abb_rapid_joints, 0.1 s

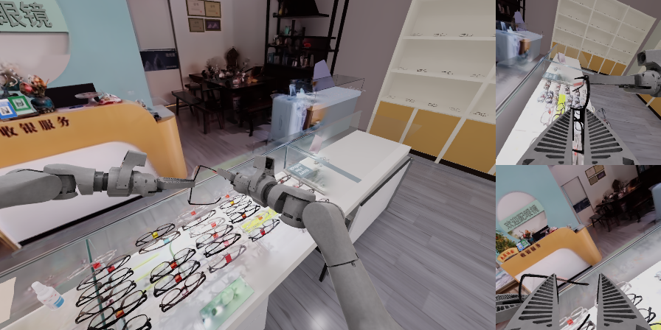R joints -44 1 -16 -114 39 -48 -11, 657 90 219, 79 55 -28, 37 -78 -49, 74. L joints -18 78 91 -83 -81 5 -52, 608 225 211, 43 -82 -38, -78 -55 31, 17. Base. Camera 54 23 649, 84 0 -55, 0 -100 0
T_ROB_R: MoveAbsJ [-44.2,0.6,-15.9,-113.8,39.3,-48.2,-10.7], vmax, fine, tool0;
T_ROB_R: g_MoveTo 73.5;
T_ROB_L: MoveAbsJ [-17.6,78.0,91.2,-83.0,-81.4,4.9,-51.9], vmax, fine, tool0;
T_ROB_L: g_MoveTo 17.4;
Set_base [0.0,0.0,0.0];

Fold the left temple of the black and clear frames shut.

T_ROB_R: MoveAbsJ [-42.4,0.9,-15.1,-113.2,39.8,-49.4,-10.9], vmax, fine, tool0;
T_ROB_R: g_MoveTo 73.2;
T_ROB_L: g_MoveTo 11.1;
